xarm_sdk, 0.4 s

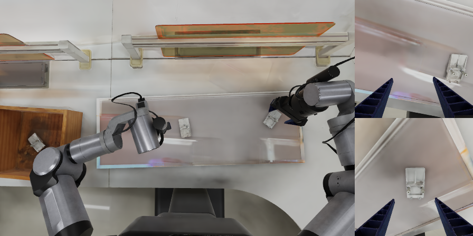R 366 -381 96, -11 9 -99, -60 -80 0, 77. L 305 131 121, 4 3 -100, 29 -96 -2, 77. Camera 304 3 1011, 6 4 -100, 0 -100 -4
right.set_servo_cartesian([366.0, -381.1, 95.7, -179.8, 8.1, -36.6])
right.set_gripper_position(637)
left.set_servo_cartesian([304.8, 131.1, 121.1, -178.7, -2.7, 16.9])
left.set_gripper_position(632)

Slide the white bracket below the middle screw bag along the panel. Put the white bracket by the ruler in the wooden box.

right.set_servo_cartesian([365.9, -381.0, 95.8, -179.8, 8.2, -36.6])
right.set_gripper_position(644)
left.set_servo_cartesian([311.5, 69.6, 109.5, -179.4, -1.5, 14.2])
left.set_gripper_position(644)
